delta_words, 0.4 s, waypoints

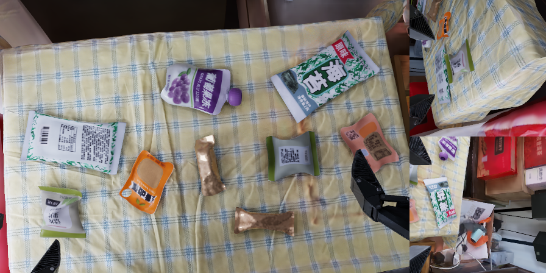R 241 750 145, -22 56 80, 97 3 25, 108. L -237 841 28, 30 69 66, -91 0 41, 79. Camera 923, 0 98 19, 100 0 0

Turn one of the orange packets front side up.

R right 1 down 42 away 6 tipaway 1 ccw 2 close 20 L right 0 tipaway 0 open 1
